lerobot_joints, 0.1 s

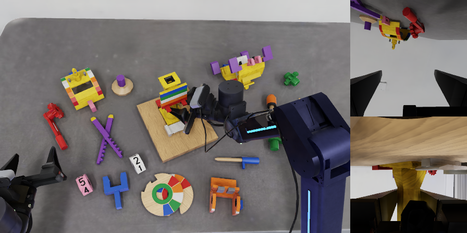R joints 21 126 61 45 -48 -16, 426 -2 62, 32 91 -25, -94 33 2, 33. L joints -2 0 0 -10 -8 -13, 238 313 122, 97 10 -22, -14 97 -19, 87. Camera 8 -2 700, 51 -2 -86, 0 -100 2
{"right_j1.pos": 20.5, "right_j2.pos": 126.2, "right_j3.pos": 60.7, "right_j4.pos": 44.9, "right_j5.pos": -47.5, "right_j6.pos": -15.8, "right_grip.pos": 38, "left_j1.pos": -2.0, "left_j2.pos": 0.0, "left_j3.pos": 0.0, "left_j4.pos": -10.3, "left_j5.pos": -7.6, "left_j6.pos": -13.1, "left_grip.pos": 100}

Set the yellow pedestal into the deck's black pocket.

{"right_j1.pos": 20.6, "right_j2.pos": 125.6, "right_j3.pos": 61.6, "right_j4.pos": 42.2, "right_j5.pos": -47.1, "right_j6.pos": -16.7, "right_grip.pos": 0, "left_j1.pos": -2.0, "left_j2.pos": 0.0, "left_j3.pos": 0.0, "left_j4.pos": -10.3, "left_j5.pos": -7.6, "left_j6.pos": -13.1, "left_grip.pos": 100}
